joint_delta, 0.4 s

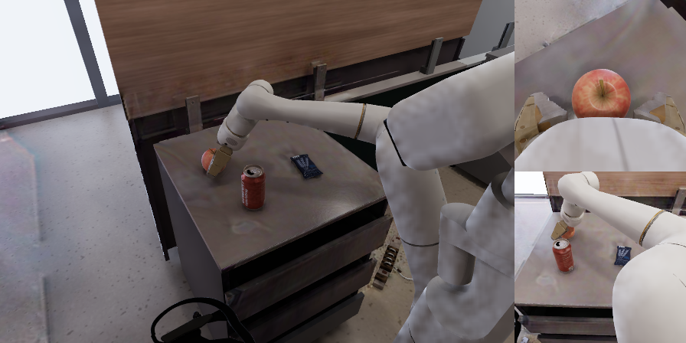R joints 22 29 21 57 -9 63 -10, 730 133 44, 41 39 -83, 76 -64 8, 140. Camera -55 486 676, 65 -43 -63, -55 -84 0

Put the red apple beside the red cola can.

R499501501505497495504443
